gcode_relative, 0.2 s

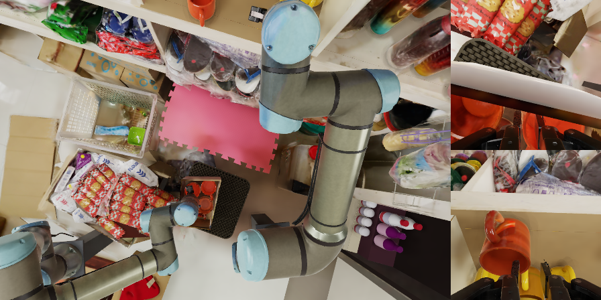R 710 -403 631, 55 -19 -81, 33 94 0, 27. L 236 -115 45, 7 1 -100, 100 6 7, 18. Camera 373 -228 1202, 6 -5 -100, -8 -100 4

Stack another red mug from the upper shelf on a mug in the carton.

T1 G91 G1 X0.0 Y0.0 Z0.0 A0.0 B0.0 C0.0 S27.0
T2 G91 G1 X0.2 Y-0.5 Z30.4 A0.0 B0.0 C0.0 S17.5
